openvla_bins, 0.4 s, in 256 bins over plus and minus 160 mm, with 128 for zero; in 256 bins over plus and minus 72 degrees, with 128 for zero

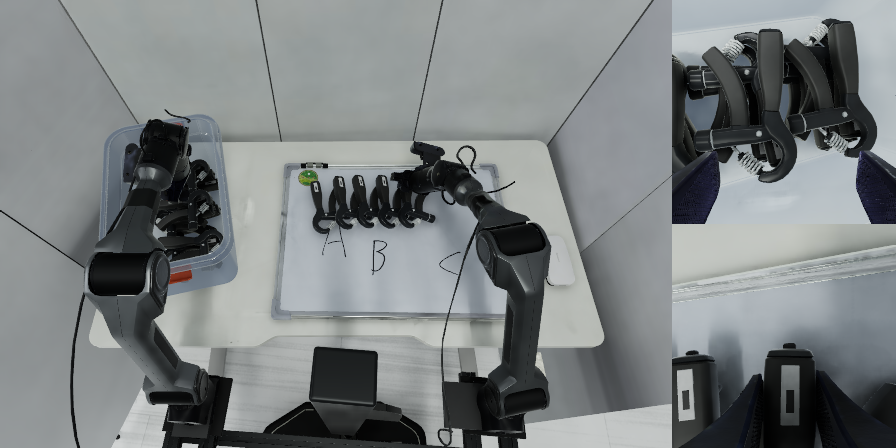R 187 -105 1089, -26 0 97, 95 18 26, 27. L -352 -99 916, -27 22 94, -3 -98 22, 76. Camera 961, -1 -47 -88

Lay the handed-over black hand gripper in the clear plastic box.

127 119 100 127 126 130 0 169 132 90 137 160 134 214
